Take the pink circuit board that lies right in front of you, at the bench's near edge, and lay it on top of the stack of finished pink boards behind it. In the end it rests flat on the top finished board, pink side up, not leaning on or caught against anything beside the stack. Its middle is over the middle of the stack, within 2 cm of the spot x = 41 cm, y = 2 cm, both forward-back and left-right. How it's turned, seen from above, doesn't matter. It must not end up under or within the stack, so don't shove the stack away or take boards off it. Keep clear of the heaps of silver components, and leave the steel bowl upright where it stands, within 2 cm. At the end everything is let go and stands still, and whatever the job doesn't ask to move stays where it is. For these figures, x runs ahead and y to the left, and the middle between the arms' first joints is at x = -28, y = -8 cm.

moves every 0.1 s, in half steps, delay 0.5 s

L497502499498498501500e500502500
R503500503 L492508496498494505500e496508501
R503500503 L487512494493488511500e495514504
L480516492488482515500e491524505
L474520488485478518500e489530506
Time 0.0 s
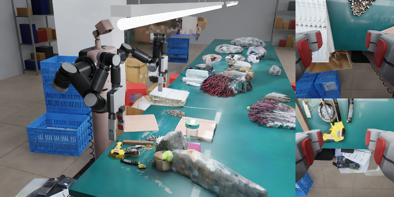C520 R459676582498600502468501405105e432623569 L531673777498600497468496405105e517621807

L471524483485476522500e486534507
L465526480482470528500e482540509
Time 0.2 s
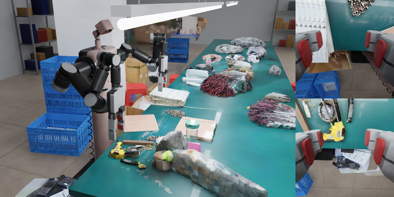C520 R459676582498600502468501405105e432623569 L530673777497600496469495405105e517621807

L463524479479466531500e478544510
L463522479477464531500e474548511
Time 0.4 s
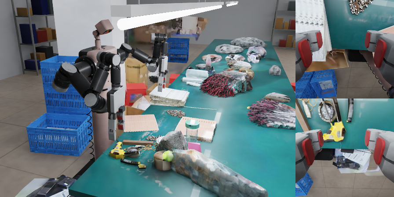C520 R459676582498600502468501405105e432623569 L528675775492599490476489404106e516623808

L462522477476462534500e470550511
L462520475475460537500e468550511
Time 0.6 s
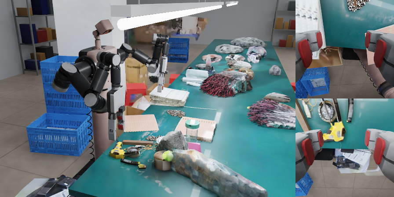C520 R459676582498600502468501405105e432623569 L526677774487598485483483403106e515626808

L464516477474458539500e464550511
L469512477474458541500e461548510
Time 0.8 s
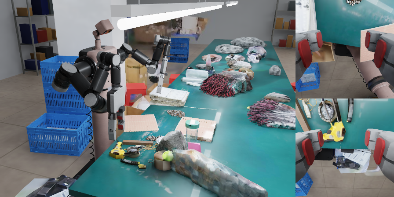C520 R459676582498600502468501405105e432623569 L522679772479595476496475403106e513630809

L471508478474458541500e458546508
L475506483474456539500e456546507
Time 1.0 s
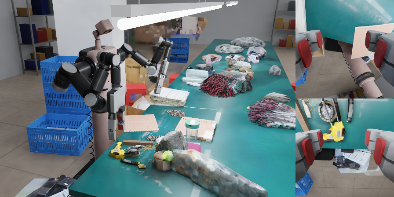C520 R459676582498600502468501405105e432623569 L518681769472589464513466407106e510635810

L481504488474458539500e453544506
L486502490475460538500e455538505
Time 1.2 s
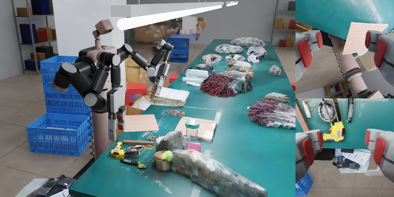C520 R459676582498600502468501405106e432623569 L514683766466578447537459417106e506642812

L491500493477460536500e455536503
L495500498476460534500e455534503
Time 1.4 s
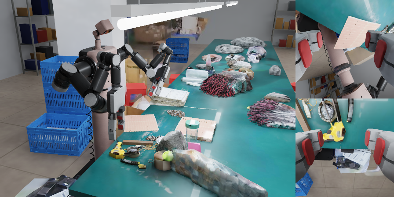C520 R459676582498600502468501405106e432623569 L511684764464566434555458428106e501647813

L499500503477462531500e456530503
L502498506480466526500e461524503
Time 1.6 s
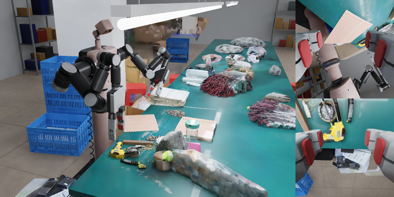C520 R459676582498600502468501405106e432623569 L509684762467554422571460442106e497651814

L503500509481470524500e465520502
L502502512484474521500e469516503
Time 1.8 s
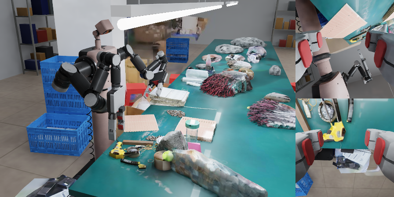C520 R459676582498600502468501405106e432623569 L508683761474542413584466458106e492655814

L504500511487478517500e473514501
L503500509488482515500e479510501
